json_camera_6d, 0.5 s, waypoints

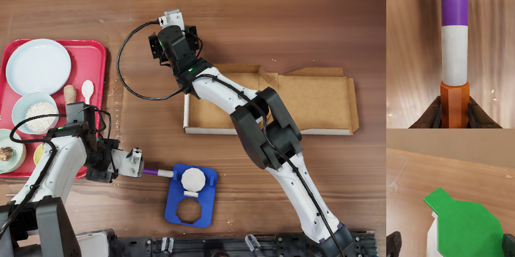R -64 -273 965, -22 -68 69, 97 -25 6, 82. L -192 99 874, 24 30 92, -14 95 -27, 18. Camera 905, -1 -29 -96
{"right": {"position": [-0.064, -0.273, 0.965], "rotation": [-0.133, -0.685, -0.717, 0.965, -0.253, 0.063], "gripper": 0.082}, "left": {"position": [-0.192, 0.099, 0.874], "rotation": [0.962, 0.061, -0.267, -0.136, 0.952, -0.274], "gripper": 0.018}}

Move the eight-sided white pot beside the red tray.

{"right": {"position": [-0.067, -0.272, 0.978], "rotation": [-0.134, -0.687, -0.714, 0.963, -0.261, 0.071], "gripper": 0.082}, "left": {"position": [-0.178, 0.106, 0.874], "rotation": [0.962, 0.046, -0.269, -0.125, 0.950, -0.285], "gripper": 0.000}}
